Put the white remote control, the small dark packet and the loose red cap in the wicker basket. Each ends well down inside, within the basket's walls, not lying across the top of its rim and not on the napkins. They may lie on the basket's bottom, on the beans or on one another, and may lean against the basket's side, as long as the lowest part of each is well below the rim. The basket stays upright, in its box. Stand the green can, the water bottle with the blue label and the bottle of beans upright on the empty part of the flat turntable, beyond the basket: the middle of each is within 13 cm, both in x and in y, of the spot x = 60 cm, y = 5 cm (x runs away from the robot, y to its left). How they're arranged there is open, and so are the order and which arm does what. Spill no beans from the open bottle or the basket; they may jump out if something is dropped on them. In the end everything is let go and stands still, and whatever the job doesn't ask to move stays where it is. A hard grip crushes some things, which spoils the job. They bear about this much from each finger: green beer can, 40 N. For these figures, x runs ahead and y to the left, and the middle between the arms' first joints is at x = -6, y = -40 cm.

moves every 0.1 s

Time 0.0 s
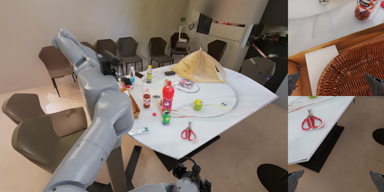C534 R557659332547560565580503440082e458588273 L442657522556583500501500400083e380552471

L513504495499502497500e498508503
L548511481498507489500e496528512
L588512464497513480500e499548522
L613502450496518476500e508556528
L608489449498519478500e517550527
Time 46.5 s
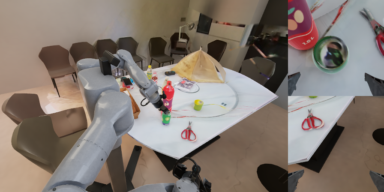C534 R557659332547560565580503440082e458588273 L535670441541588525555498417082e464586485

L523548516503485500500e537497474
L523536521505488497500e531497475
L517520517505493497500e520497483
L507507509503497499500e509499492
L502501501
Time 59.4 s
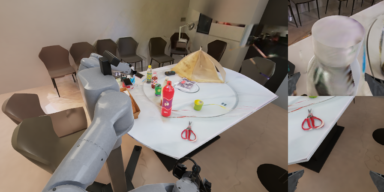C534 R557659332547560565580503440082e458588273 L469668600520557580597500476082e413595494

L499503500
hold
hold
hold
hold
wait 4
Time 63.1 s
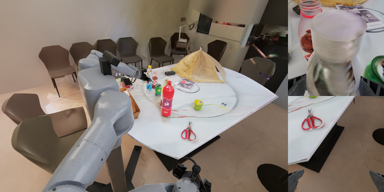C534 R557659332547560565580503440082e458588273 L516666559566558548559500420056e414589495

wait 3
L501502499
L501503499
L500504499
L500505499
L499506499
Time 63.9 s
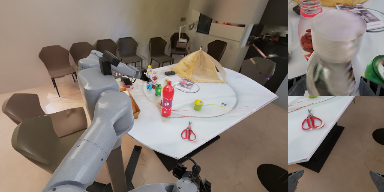C534 R557659332547560565580503440082e458588273 L516667560566557549559500420056e414590495

L500506499
L500506499
L500505499
L500504499
L500503499
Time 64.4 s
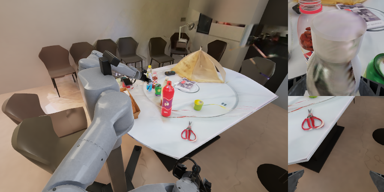C534 R557659332547560565580503440082e458588273 L516668560566557549559500420056e414590495

L500502498
L499502498
L500502499
L499502499
hold
hold
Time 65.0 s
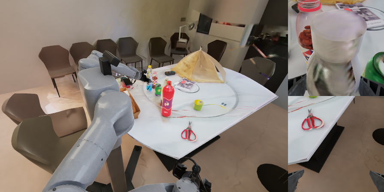C534 R557659332547560565580503440082e458588273 L516669559566558548559500419056e414590495

hold
L500500500500500500527
L500500500500500500527
L496496497500500500522
L492493494500500501505
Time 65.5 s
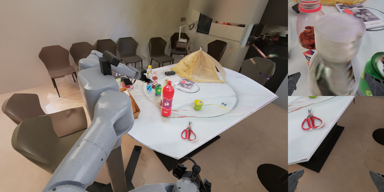C534 R557659332547560565580503440082e458588273 L515668558566557549559500420081e413590495

L490491494
L491490493
L491491493
L491491493
L490491493
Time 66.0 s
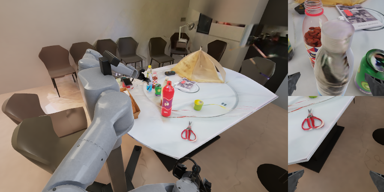C534 R557659332547560565580503440082e458588273 L510663555566558549559500420082e406587494

L490491493
L491491493
L491491494
L491490494
L491491494
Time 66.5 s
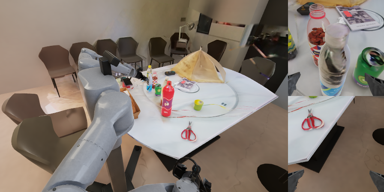C534 R557659332547560565580503440082e458588273 L506658552566558549559500420082e400585492

L495495496
L498499499
hold
hold
hold
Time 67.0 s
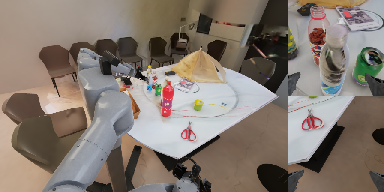C534 R557659332547560565580503440082e458588273 L505657551566558549560500420082e398584491

hold
hold
hold
hold
hold
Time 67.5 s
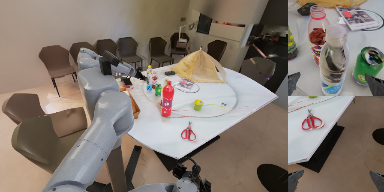C534 R557659332547560565580503440082e458588273 L505658551566558548559500420082e398584491

hold
hold
hold
hold
hold
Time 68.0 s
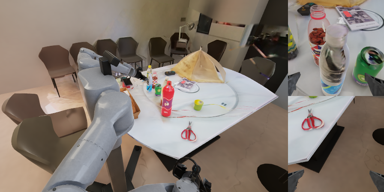C534 R557659332547560565580503440082e458588273 L505658551566558548559500420082e398584491

done
